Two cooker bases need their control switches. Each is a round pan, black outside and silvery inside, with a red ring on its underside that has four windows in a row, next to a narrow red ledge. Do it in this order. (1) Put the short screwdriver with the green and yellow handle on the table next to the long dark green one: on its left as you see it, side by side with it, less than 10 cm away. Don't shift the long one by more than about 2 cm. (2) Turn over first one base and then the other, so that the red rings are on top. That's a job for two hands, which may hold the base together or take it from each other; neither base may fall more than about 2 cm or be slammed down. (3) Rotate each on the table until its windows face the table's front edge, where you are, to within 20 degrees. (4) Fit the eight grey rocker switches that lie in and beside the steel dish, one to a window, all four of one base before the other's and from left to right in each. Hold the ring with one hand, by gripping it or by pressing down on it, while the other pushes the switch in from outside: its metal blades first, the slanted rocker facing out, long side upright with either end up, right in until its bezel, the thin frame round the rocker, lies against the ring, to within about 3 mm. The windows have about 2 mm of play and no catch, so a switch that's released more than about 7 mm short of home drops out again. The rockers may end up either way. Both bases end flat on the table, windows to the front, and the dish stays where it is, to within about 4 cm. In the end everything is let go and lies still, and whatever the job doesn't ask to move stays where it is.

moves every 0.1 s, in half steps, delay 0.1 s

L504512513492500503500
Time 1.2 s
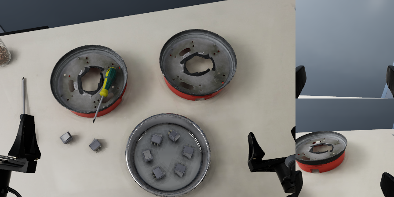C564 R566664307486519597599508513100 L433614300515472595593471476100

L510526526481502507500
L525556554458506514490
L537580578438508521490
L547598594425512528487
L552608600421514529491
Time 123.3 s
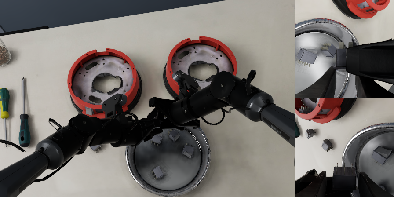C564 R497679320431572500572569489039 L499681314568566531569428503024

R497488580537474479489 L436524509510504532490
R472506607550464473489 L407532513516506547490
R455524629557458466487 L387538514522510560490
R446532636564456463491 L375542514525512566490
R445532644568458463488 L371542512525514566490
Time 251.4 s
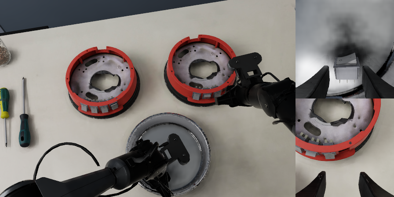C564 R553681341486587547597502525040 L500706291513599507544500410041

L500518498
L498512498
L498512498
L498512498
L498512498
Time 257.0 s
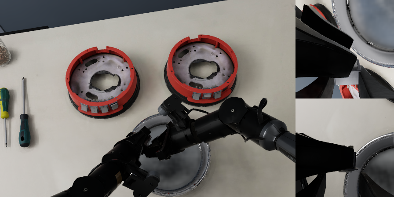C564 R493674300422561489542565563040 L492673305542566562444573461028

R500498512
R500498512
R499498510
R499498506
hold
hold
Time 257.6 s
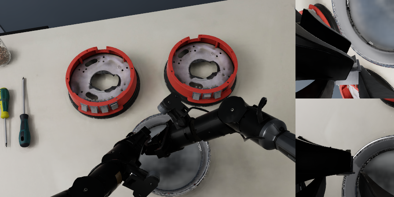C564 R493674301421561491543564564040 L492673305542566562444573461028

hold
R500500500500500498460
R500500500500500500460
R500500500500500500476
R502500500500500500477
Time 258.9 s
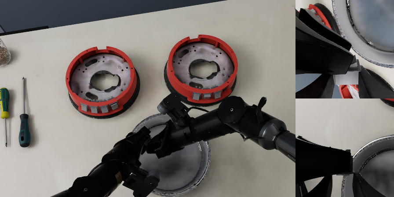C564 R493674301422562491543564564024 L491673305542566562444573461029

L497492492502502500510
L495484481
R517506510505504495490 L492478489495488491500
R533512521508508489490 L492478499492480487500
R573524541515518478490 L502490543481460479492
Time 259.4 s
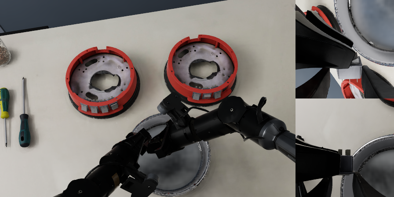C564 R494675302423564492545562565024 L491671304542566562446574459039

R605534556521528469490 L515496581474444472492
R630542567524534461490 L527510607467434463489
R641546573526536457490 L525522619463430460493
R645546571524536457490 L527528621464430454490
R647546572524536457490 L529528621466432453493
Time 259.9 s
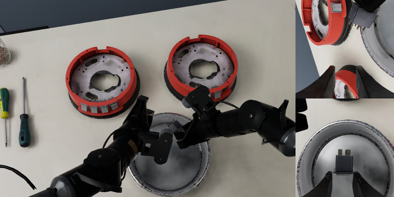C564 R519683315443580518571537561024 L497671324532569565487571430023

R648544570520536458490 L529528621469432449490
R648544570520534460490 L531526622471434447493
R644542569518532462490 L531526622472436443492
R642544569513530464490 L531526622472438441495
R612538563508524471490 L531526622475440438490
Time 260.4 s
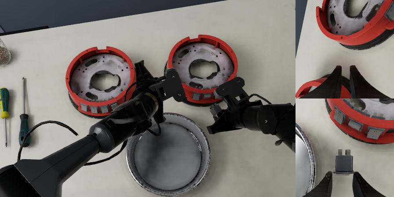C564 R548692330474589538589506545024 L504676351529570565544551426008

R583532556507518479490 L533526622475442436492
R535518552506510489490 L533526620477446432500
R503508551505504495490 L534526618479450432500
R488502539 L527532593482462441500
R488500529 L520538572486470454500
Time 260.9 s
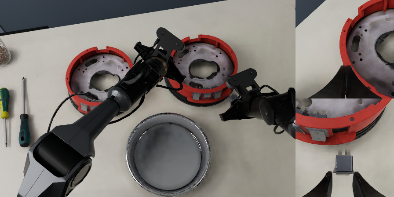C564 R557697339486590541592497538024 L510682376534565568583513446000

R492498515 L513544538490482470500
R495498509 L510546518494490483500
R497498506 L507534507499496490500
R497500504 L508522503501498492500
L504514503
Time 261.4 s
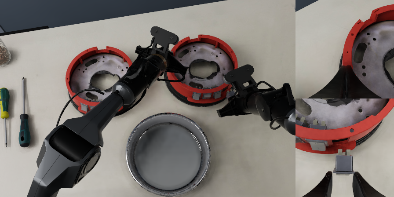C564 R556697341486590542592496538024 L511690380536564568588502452000

L504510503
L502510500
L500510500
L502510500
L502510500
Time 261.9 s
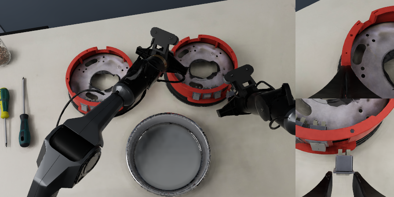C564 R556697341486590542592496538024 L512690381537563568588501452000

L500508500
L500508500
L500508500
L500508500
L498508500
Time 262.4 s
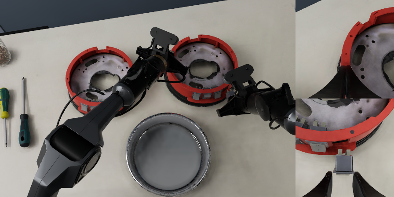C564 R556697341486590542592496538024 L512690381537562569588500452000

L498506500
L498506500
L498506500
L498506498
L498506500
L498506500
L498504498
L498504498
L498504498
L498504498
L498504500
L498504500
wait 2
R497500506
R493498509502498502490
R493498509
R493500507
R493500507
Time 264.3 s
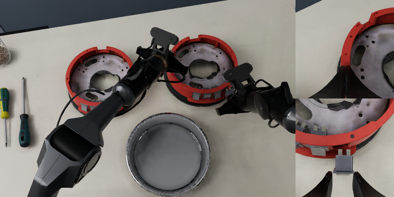C564 R555697343486589543592496539024 L512690381537562569588500452000

R493500507
R493500509
R495500507
R497500508
R497500504
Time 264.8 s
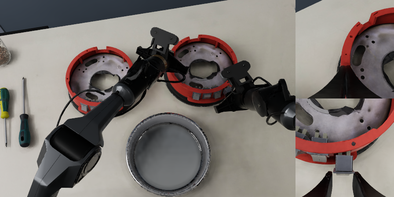C564 R554697345485589543592496539024 L512690381537562569588500452000

R498502502
R494504497498498500490
R490504497
R490502497
R492502499
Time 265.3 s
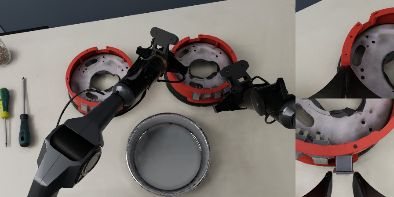C564 R553697345485589543592496540024 L512690381537562569588500452000

R494502501
R493502503
R496502501
hold
hold
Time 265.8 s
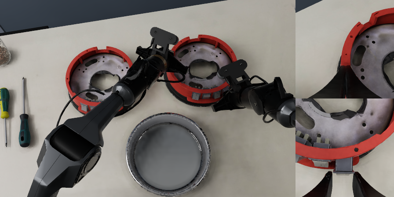C564 R552697345485589543592496540024 L512690381537562569588500452000

hold
R499498504492490499490 L500504498
R501496508486482496490 L500506498
R501498510482476495490 L500506498
R501498508482476495490 L502504498
R501500506486480496490 L502506498
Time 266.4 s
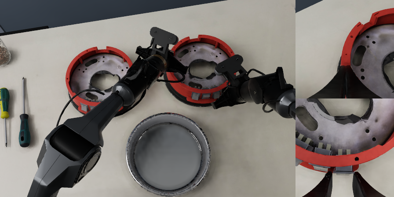C564 R551697348483592534586497551024 L512690381537562569588500452000

R503500505488486496490 L502506498
R504500501492492499490 L502506498
L502504498
R504498501500502502514 L502504498
R502498500500502502507 L502504498
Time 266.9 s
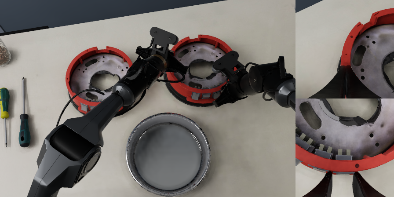C564 R551697348482594529582498557025 L512690381537562569588500452000

L502504498
L502504498
L502504498
L502504498
L502504498
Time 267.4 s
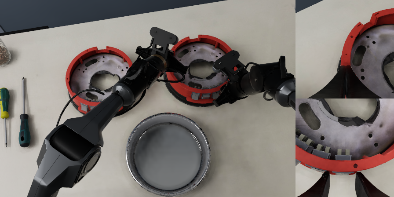C564 R551697349482594529583499556030 L512690381537562569588500452000

R510500483498502500500 L502504498
R518500472 L502504498
R522502463496504499500 L502504498
R514500470 L502504498
R507500481 L502504498
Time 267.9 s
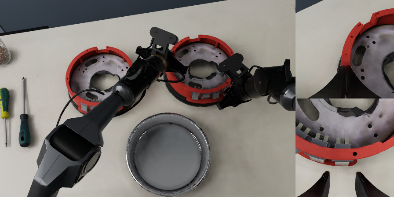C564 R554697345482594528584499555030 L512690381537562569588500452000

R504500486 L502504498
R504500488498502500470 L502504498
R503500490498500500470 L502504498
R503500492500500500485 L502504498
R503500492 L502504498
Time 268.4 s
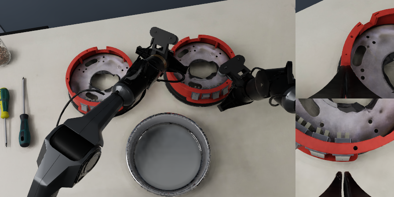C564 R554697344482594528584499555000 L512690381537562569588500452000

R501500494 L502504498
L502504498
R495500505 L502504498
R491500509500498500500 L502504498
R488498514502496500500 L502504498
R487498518 L502504498
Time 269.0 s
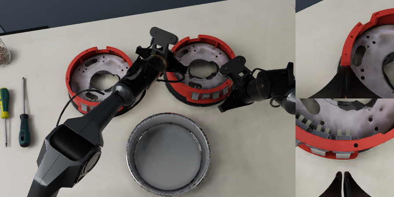C564 R554696344482594529584499555000 L512690381537562569588500452000

R485502518502496500500 L502504498
R484504516 L502504498
R486504516 L502504498
R488502514 L502504498
R490502511 L502504498
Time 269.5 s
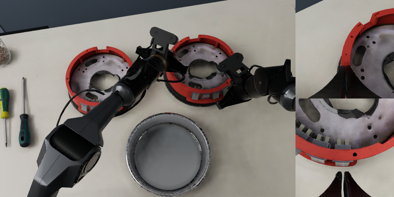C564 R553696347482594529583499556000 L512690381537562569588500452000

R491504507 L502504498
R493504505 L502504498
R493504505 L502504498
R493504505 L502504498
R495502503 L502504498
R497500504 L502504498
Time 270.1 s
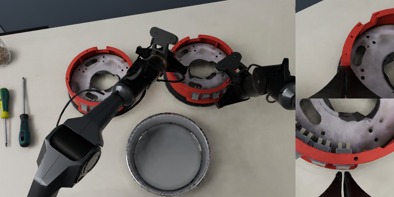C564 R552697347482594529583499556000 L512690381537562569588500452000

L502504498
L502504498
L502504498
R507498495 L502490498
R514494488 L502478498
R525476479504506501514 L488446500500498502514
R535456471510510501509 L472416500500496502507
R538434477518516505540 L433390500502490500517
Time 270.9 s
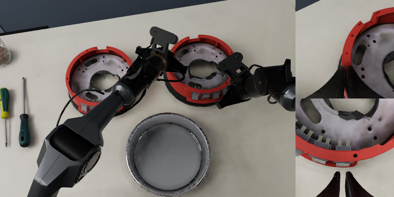C564 R554693345482593532584498555010 L510690380535566567589501454008

R538422485521522507540 L404366504505486497513
R531434492519522507536 L383346511513484492526
R525448497515518506516 L375338514518482490519
R517474494508510503505 L375342512520482491526
R513488494504506501500 L379350509521482493518
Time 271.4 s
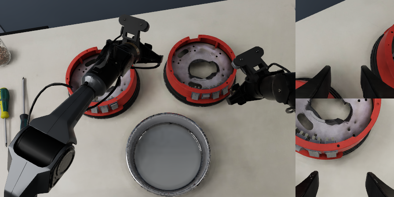C564 R558681345482588545590496544059 L485675380525568569594500466046

R509498493 L410370507521488493514
R509500493 L437388505519492493506
R509498495 L471408504517498494500
R509498495 L493422503517500496500
R507498497 L506430503517502496500
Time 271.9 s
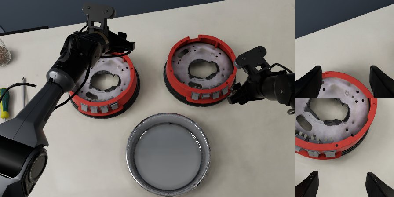C564 R559681345483587545590496543059 L470666381520567572597500474059

R505500497 L508432503517502496500
L508430503517502496500
L509426505517502494500
L509436505515504496500
L509456505512502498500
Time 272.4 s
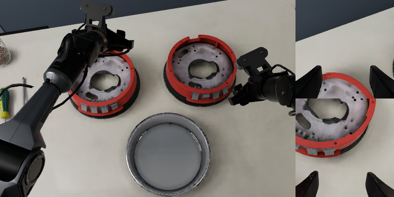C564 R560681344483587545590495543059 L470660381520564574597500474059

L507476505508502497500
L506490503
hold
hold
hold
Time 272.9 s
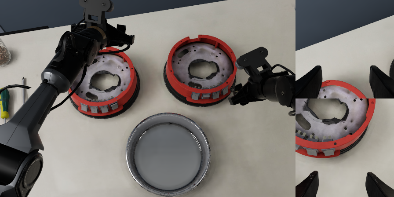C564 R560681344483587546590495543059 L471657382522561576596500473059

hold
hold
hold
hold
hold
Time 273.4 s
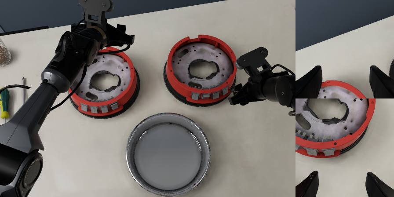C564 R560681344483587546590495543059 L471657382522561577596500473059

hold
hold
hold
hold
hold
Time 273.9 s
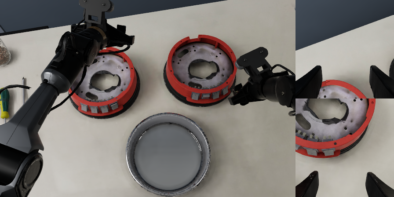C564 R560681344483587546590495543059 L471657382522561576596500473059

done
